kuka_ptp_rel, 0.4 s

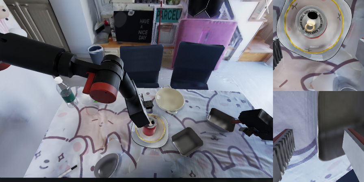R joints 27 44 -81 -99 68 4 -70, 410 -514 62, 42 15 -90, 57 73 39, 45. L joints -25 97 15 -94 -107 55 -22, 379 -29 204, 9 -30 -95, -97 -26 -1, 70. Torso joints 522. Base. Head 0 49. Camera 108 0 671, 66 0 -75, 0 -100 0

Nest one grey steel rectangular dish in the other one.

R: PTP_REL {A1 -2.27, A2 -1.05, A3 2.66, A4 0.95, A5 -0.81, A6 1.22, A7 -0.19}
R: GRIP(27.4)
